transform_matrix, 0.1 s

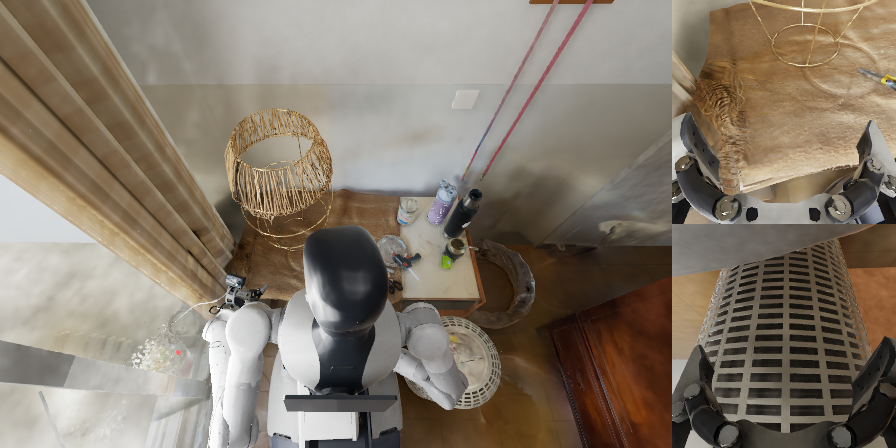R 7 -300 -267, -1 -43 -90, 100 -3 0, 126. L 247 343 150, 92 -26 -29, -27 -96 0, 126. Camera -196 -3 1348, 50 1 -86, 1 -100 -1
right matrix: 0.024 1.000 -0.015 0.007 0.901 -0.029 -0.434 -0.300 -0.434 -0.003 -0.901 -0.267; gripper: 0.126
left matrix: 0.281 -0.268 0.921 0.247 -0.077 -0.963 -0.257 0.343 0.957 0.001 -0.292 0.150; gripper: 0.126

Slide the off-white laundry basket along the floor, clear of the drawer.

right matrix: 0.020 1.000 -0.011 0.006 0.894 -0.023 -0.447 -0.303 -0.447 -0.001 -0.895 -0.276
